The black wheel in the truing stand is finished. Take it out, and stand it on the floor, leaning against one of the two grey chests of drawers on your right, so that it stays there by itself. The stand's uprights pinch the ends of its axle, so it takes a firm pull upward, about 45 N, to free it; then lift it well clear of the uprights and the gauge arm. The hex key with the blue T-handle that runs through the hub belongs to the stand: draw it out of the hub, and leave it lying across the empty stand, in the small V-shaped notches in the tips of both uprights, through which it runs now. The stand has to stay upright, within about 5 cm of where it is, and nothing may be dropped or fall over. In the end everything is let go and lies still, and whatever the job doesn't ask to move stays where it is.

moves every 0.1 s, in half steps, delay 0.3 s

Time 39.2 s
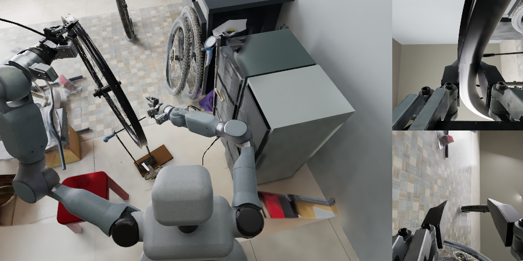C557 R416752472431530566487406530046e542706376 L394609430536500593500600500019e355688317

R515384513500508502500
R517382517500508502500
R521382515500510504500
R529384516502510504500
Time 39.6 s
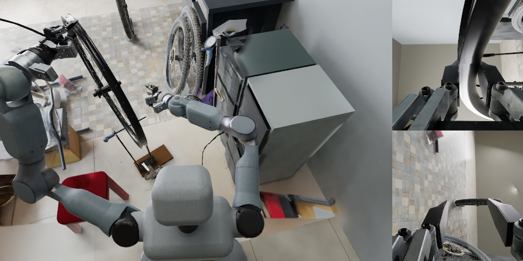C557 R419730475435530570490406532046e545697375 L394609430536500593500600500019e355688317

R544392504502510502500
R560398497502512500500
R573416480504510500500e561466477 L516500497500502500490
R580432468506508500500e575474474 L532500494500504500490
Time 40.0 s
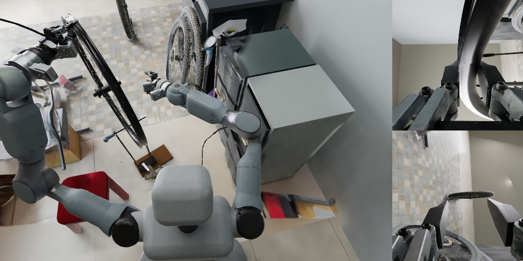C557 R426708477440529574494406533046e549687372 L394609430536500593500600500019e355688317

R592458457504508500500 L557500489500506500490e502492496
R591468449504506498500 L573500486500508500490e502490498
R591476445504506498500 L599500481500510502490
R593476447506506498500 L611502478500510502490
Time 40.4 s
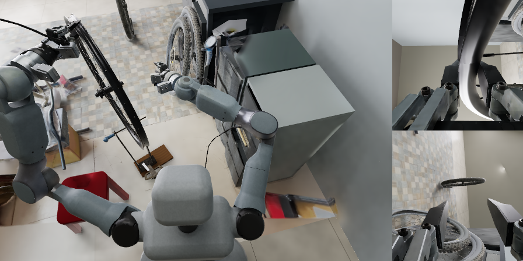C557 R444693473446527580497405530046e562681366 L399609429538500592501600500019e355687317

R593480447506506498500e581478442 L625502475500512502490
R596480451506508498500e579476436 L621500476500514502490
R598480451506508496500 L617498476500512502490
R598482451504508496500 L615498476500512500490
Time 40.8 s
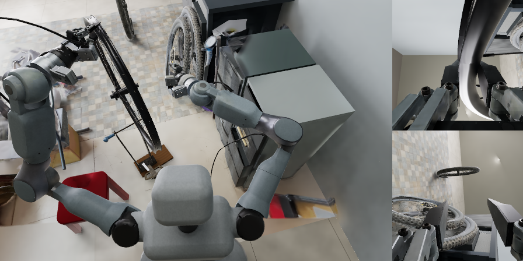C557 R461688464450525583498404528046e578678358 L417609425544500590501600499019e356685318

R598482451504508498500 L619500474502512502490
R598480451504506498500 L617498474502512502490
R598480451504508498500e564500419 L615502476500512502490
R598478451506508498500e560504415 L613500476500512500490
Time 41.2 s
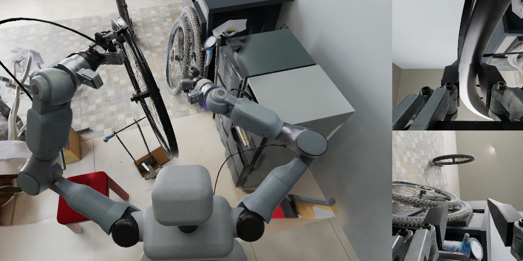C557 R484682454456522587498403524046e596676342 L444609419553500585500600499019e361681323

R596480451506508496500 L611498474502510500490
R600480455504508498500 L611500474502510500490
R598478453504506498500 L611512476500510500490
R600478453506508498500 L609520478500510500490
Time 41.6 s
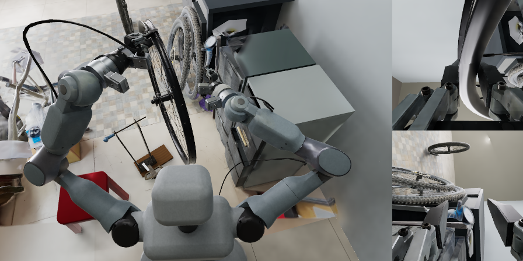C557 R503678445462520590498402521046e607678328 L465610415559501581500600499019e366677329

R598478453506508498500 L603542481500510500490
R596478453504508498500 L597556481500510500490e521498523
R598476455504508498500 L581576486500508502490e511510519
R598476455506508500500 L572592490500506502490
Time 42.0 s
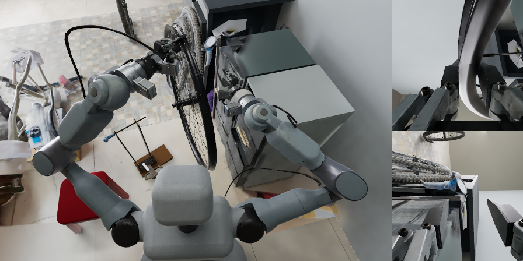C557 R524673436467518593498402518046e617687313 L488612410565500576500600500019e373673335

R586480461506506500500 L552608495498504502490
R570482466504504500500 L542614496500504502490
R551484475502504500500 L522618499
R539486482502504500500 L510618503
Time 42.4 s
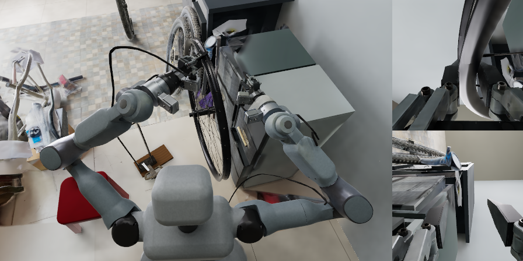C557 R544669427473515595498401515046e623699300 L505627406569500572501600500019e376676340

R520490491 L502622504e472546493
R508494498 L500622502e471546489
L494622504
L498624502
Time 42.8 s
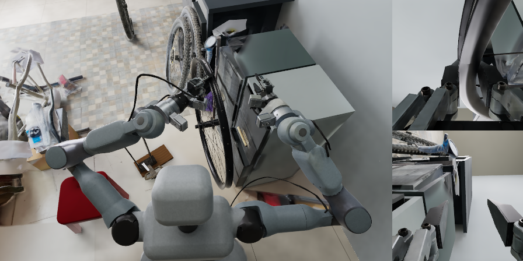C557 R554666422476514596498401514046e624707296 L510650405570500571500600500019e373685343

L498622502
L498622502
L498624502
L498622502
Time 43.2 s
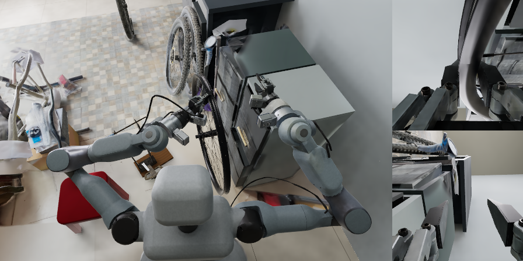C557 R554666421476514596498401514046e624707295 L510677405570500571500600500019e368696342

L498624500e490546495
L498624500e492546496
L498624500
L498624500
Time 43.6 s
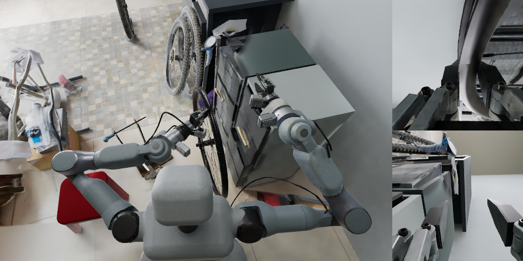C557 R554666422476514596498401514046e624707295 L510701406570500571501600500019e366707342

L500612500
L500600500
L500578500e506516506
L502566500e506504508
